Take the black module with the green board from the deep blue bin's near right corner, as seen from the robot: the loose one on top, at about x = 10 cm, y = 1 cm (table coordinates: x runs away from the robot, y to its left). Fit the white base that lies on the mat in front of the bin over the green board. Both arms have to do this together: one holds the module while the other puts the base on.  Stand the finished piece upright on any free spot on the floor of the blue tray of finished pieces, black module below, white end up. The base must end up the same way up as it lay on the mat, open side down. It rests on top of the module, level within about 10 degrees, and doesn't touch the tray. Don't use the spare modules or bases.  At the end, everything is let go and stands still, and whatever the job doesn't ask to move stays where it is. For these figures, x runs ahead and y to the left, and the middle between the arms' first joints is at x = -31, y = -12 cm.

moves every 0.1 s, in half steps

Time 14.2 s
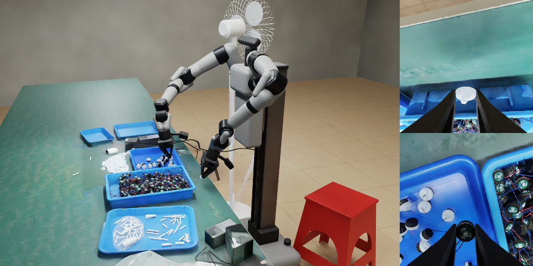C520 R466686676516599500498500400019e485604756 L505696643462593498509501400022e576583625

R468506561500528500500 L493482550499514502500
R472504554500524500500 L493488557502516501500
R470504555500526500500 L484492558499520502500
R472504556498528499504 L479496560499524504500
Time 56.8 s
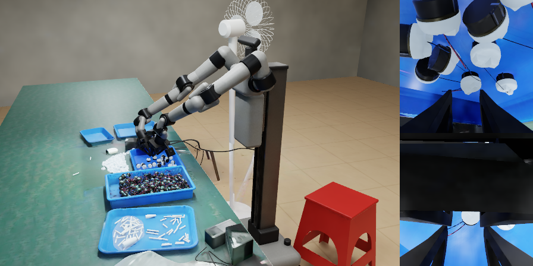C520 R440701723548578460433503425036e484614759 L443703721468590530432501427030e514606673

R464428513496500505500 L514462473
R478458514 L509464474
R496492511 L498466476
R508508507 L500476483
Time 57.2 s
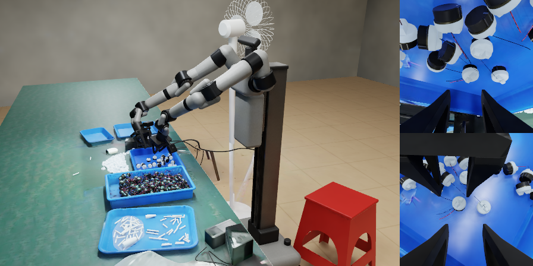C520 R435693723546579458433499426035e483609760 L446697719469590530432501427033e515602668

R508508507 L500482487
R504504506 L498484487
R505504504 L500484487
R503502503 L500482489
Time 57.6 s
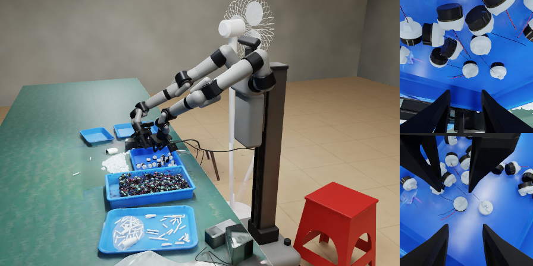C520 R435693724546578458433500426035e483610760 L446695718469590530432501427033e516600667

L500482489
L498486489
L498490489
L497494490
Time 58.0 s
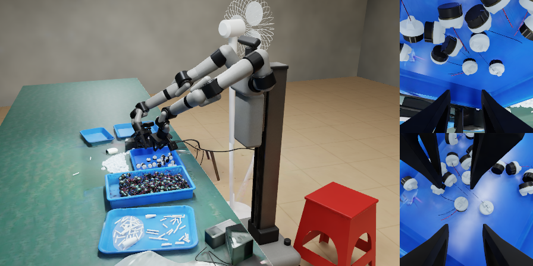C520 R436693724546578458433500425035e483610760 L446694718469590530432501427033e516599666

L498494493
L496494492
L496494492
L498496493
L499498496
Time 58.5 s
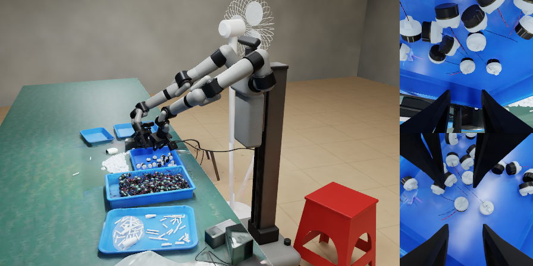C520 R436693724546578458433500425035e483610760 L446693717469591529432500427033e516598666

hold
hold
hold
L499518502504500506500
L499532504507500509500
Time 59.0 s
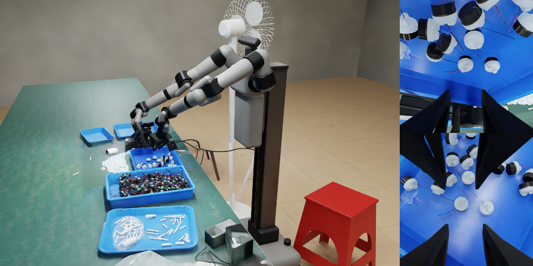C520 R436693724546578458433500425035e483610760 L445694717467589530432500427033e516599666

L502538501508500507500
L502536501507500505500
L494526500504500506500
L495524502503500503500
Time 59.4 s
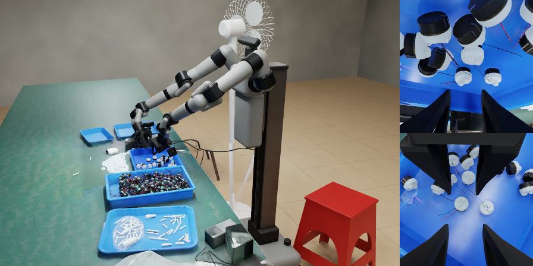C520 R436693724546578458433500425035e483610760 L445699716463587533432499426033e517603665

L500520506503500503500
L500516511
L499514510
L497514509
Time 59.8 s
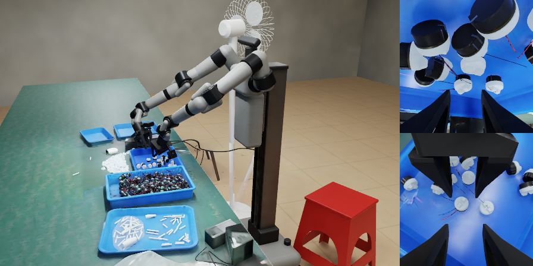C520 R436693724546578458433500425035e483610760 L444702717463586534432499426033e517605665

L496514511
L497512509
L499506510
L499504508
